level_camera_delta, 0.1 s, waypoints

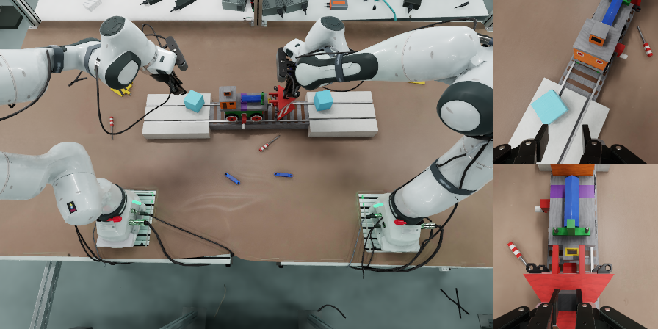R 138 967 668, -26 97 0, -1 0 100, 21. L -258 893 649, 28 95 14, 43 1 -90, 41. Camera 1157, -2 93 36, 100 2 0

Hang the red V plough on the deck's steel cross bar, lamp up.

R498502503500500500479 L500500500500500500499
